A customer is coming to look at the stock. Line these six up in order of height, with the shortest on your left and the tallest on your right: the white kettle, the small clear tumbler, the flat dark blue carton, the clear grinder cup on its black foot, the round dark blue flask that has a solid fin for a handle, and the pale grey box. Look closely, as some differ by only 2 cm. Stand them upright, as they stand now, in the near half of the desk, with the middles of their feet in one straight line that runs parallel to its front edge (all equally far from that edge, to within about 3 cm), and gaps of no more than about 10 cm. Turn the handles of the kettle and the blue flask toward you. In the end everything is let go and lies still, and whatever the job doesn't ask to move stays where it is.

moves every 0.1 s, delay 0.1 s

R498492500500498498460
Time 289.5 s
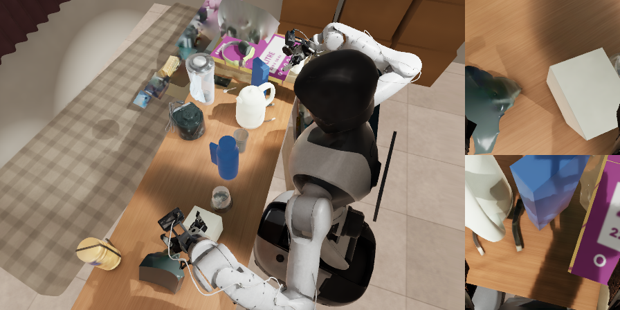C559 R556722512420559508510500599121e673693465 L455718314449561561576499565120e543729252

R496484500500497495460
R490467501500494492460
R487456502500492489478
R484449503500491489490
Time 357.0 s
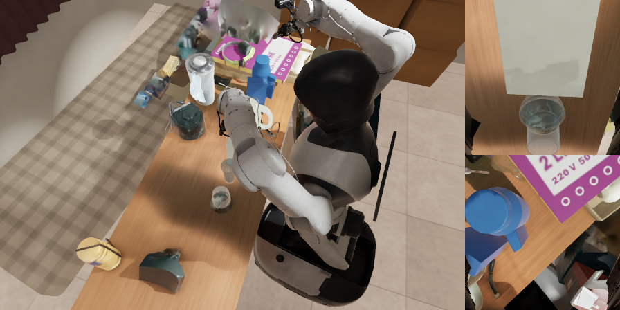C559 R557692521473580554589500545119e622637425 L503734413507598518596499471114e516648329

L473463475507492499500
L472464473507491499500
L472465473507491499500
L474467475507492499505
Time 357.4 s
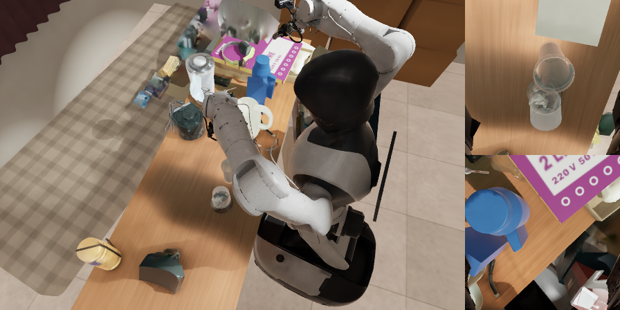C559 R557692521473580554589500545119e622637425 L492719403506596528599499483114e516646314

L475468477507492500505
L481476483505494500500
L487483488504496500500
L494492494
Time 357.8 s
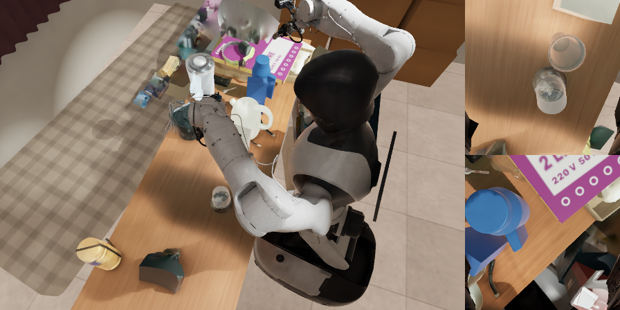C559 R557692521473580554589500545119e622637425 L484708395503593536600500492118e517647303

L497497498
hold
hold
hold
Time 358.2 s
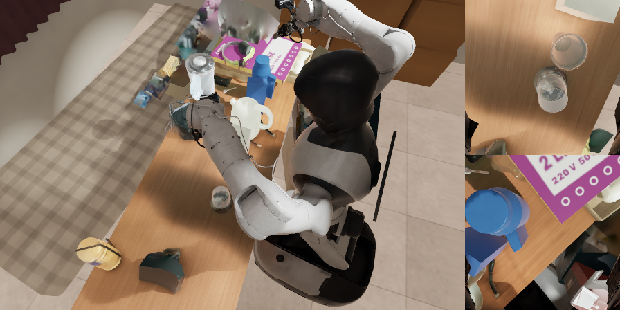C559 R557692521473580554589500545119e622637425 L483707394503593538600500493118e517647301

hold
hold
hold
hold
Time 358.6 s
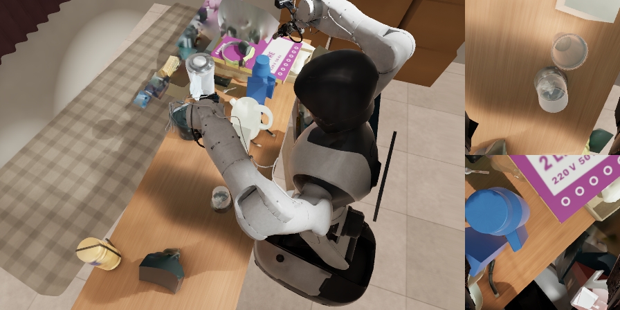C559 R557692521473580554589500545119e622637425 L483707394503593538600500493118e517647301

hold
hold
hold
hold
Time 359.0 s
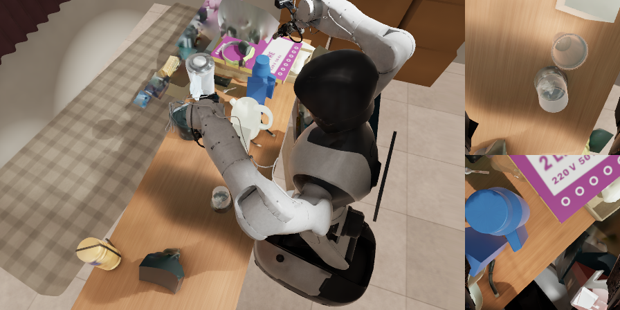C559 R557692521473580554589500545119e622637425 L483707394503593538600500493118e517647301

hold
